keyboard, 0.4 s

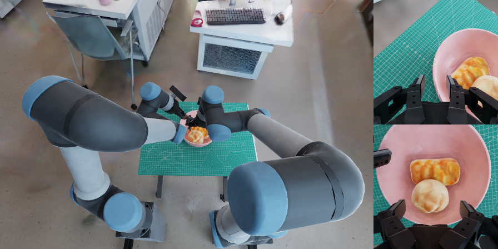R 81 871 478, -10 100 3, 97 10 -22, 85. L 2 887 583, 48 86 19, 59 -15 -79, 36. Camera 1002, 2 86 51, 100 -2 0

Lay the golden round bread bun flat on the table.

R> x1 L> d5 f9 w2 x1
